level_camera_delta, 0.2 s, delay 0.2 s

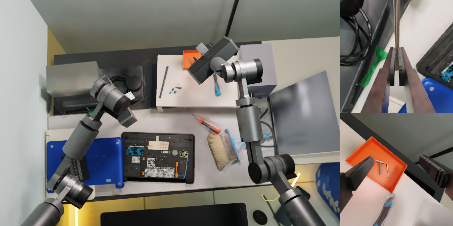R 111 1165 530, -13 81 57, 74 -30 60, 64. L -157 1226 340, 12 99 9, 56 1 -83, 4. Camera 1310, 0 97 26, 100 0 0

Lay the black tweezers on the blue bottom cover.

R501505498499500500499 L478502484501512500496
